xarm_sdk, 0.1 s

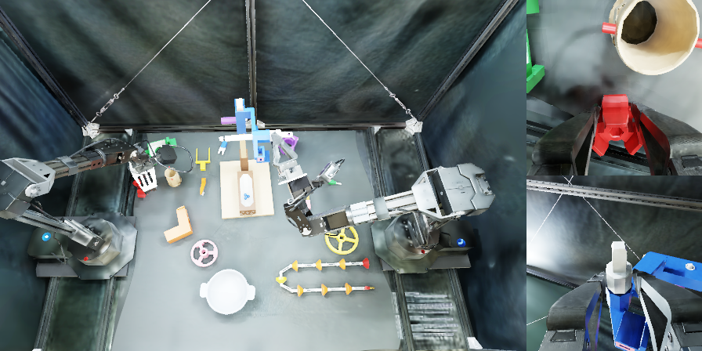R 155 -53 386, 87 31 37, 38 3 -92, 24. L 205 350 24, 0 0 -100, -90 -44 0, 30. Camera -251 -6 1043, 43 -2 -90, -2 -100 2
right.set_servo_cartesian([155.5, -52.7, 385.9, -68.0, -5.3, -72.4])
right.set_gripper_position(332)
left.set_servo_cartesian([205.0, 349.8, 23.8, -179.9, -0.1, -63.6])
left.set_gripper_position(427)

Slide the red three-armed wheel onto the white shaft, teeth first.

right.set_servo_cartesian([155.5, -52.9, 385.9, -68.0, -5.3, -72.4])
right.set_gripper_position(252)
left.set_servo_cartesian([205.1, 349.8, 24.0, -179.8, -0.2, -63.6])
left.set_gripper_position(180)
